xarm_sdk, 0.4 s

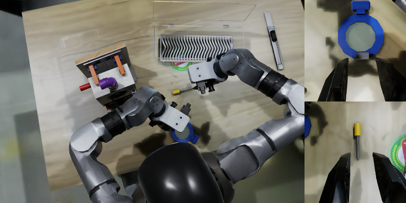R 223 -185 66, 12 55 -83, 97 -23 -1, 25. L 144 -74 39, -45 -25 -86, -50 86 1, 32. Camera 100 19 931, 15 -8 -99, -46 -89 0
right.set_servo_cartesian([222.7, -185.1, 66.5, -179.4, -34.1, 76.2])
right.set_gripper_position(263)
left.set_servo_cartesian([143.9, -73.9, 39.3, 179.0, -30.8, -149.2])
left.set_gripper_position(336)

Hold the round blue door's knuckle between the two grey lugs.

right.set_servo_cartesian([222.6, -185.1, 66.5, -179.2, -34.1, 76.1])
right.set_gripper_position(269)
left.set_servo_cartesian([142.0, -77.0, 32.2, 179.4, -30.4, -149.4])
left.set_gripper_position(340)
